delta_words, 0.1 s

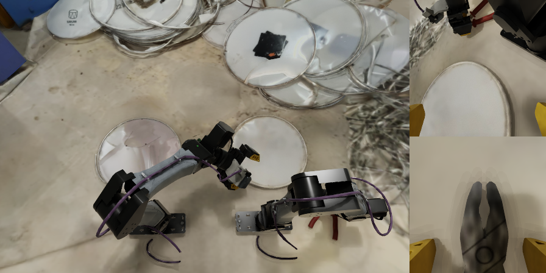R 491 953 217, 19 91 37, 88 0 -47, 70. L 153 793 279, 81 56 -18, -53 55 -65, 92. Camera 966, 1 89 46, 100 -1 0

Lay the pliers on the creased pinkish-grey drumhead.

R down 2 near 2 tipnear 1 close 40 L right 0 tipaway 0 open 1
